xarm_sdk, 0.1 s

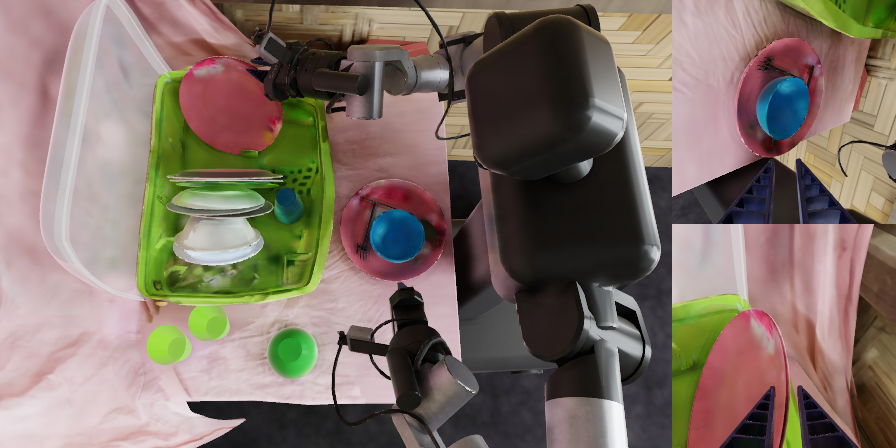R 456 -364 218, 79 -44 -43, -44 -89 11, 20. L 194 98 184, 8 -70 -71, 8 -71 70, 19. Camera 320 284 1261, -1 -28 -96, -100 5 0
right.set_servo_cartesian([456.0, -363.9, 218.3, 166.1, -63.7, -13.7])
right.set_gripper_position(161)
left.set_servo_cartesian([194.5, 98.3, 184.5, 135.6, 0.1, 6.7])
left.set_gripper_position(155)

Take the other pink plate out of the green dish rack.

right.set_servo_cartesian([468.6, -372.5, 213.3, 165.6, -63.8, -13.3])
right.set_gripper_position(170)
left.set_servo_cartesian([194.4, 98.4, 184.4, 135.6, 0.1, 6.7])
left.set_gripper_position(165)
